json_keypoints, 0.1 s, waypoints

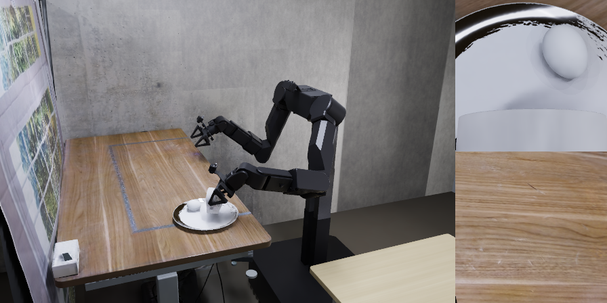R 612 -272 114, 84 -10 -53, -1 -99 17, 99. L 685 354 84, 60 -37 -71, -50 -86 2, 78. Base. Camera 1063 1711 792, -29 -89 -34, -95 30 0
{"right": {"points": [511.6, -260.9, 178.4, 612.9, -213.8, 104.6, 612.0, -331.0, 124.3]}, "left": {"points": [613.6, 397.9, 169.8, 660.6, 311.6, 85.2, 710.2, 396.5, 83.3]}, "base": [0.0, 0.0, 0.000]}

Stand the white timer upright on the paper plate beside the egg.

{"right": {"points": [511.6, -261.2, 178.5, 612.8, -213.7, 104.7, 612.2, -330.9, 124.2]}, "left": {"points": [614.1, 399.2, 174.2, 671.8, 331.2, 88.9, 700.3, 380.6, 87.9]}}
